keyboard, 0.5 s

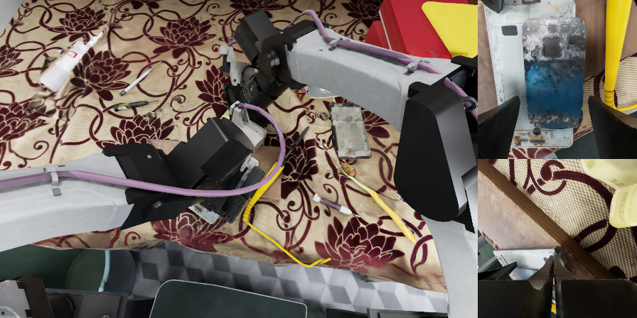R -29 518 286, -57 82 -8, 76 56 34, 0. L -44 515 179, 31 85 43, 80 1 -61, 72. Camera 558, -3 90 43, 100 3 0

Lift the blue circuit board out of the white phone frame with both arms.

R> r1 L> d1 r6 w2 i1 q1 x55
